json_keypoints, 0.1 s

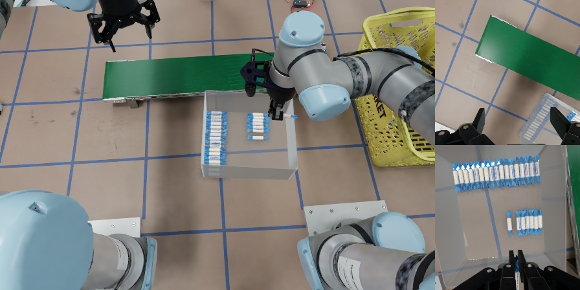R 357 -154 177, 0 1 -100, 98 -18 0, 9. L 477 199 342, -1 5 -100, 43 -90 -5, 89. Camera -38 20 897, 39 -2 -92, -6 -100 -1
{"right": {"points": [356.8, -154.9, 297.1, 342.6, -151.3, 177.1, 371.3, -156.7, 177.1]}, "left": {"points": [478.2, 193.8, 462.3, 499.8, 150.2, 339.8, 453.4, 248.7, 345.1]}}

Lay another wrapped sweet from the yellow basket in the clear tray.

{"right": {"points": [335.5, -131.9, 287.8, 325.3, -130.1, 167.8, 345.5, -132.1, 167.8]}}
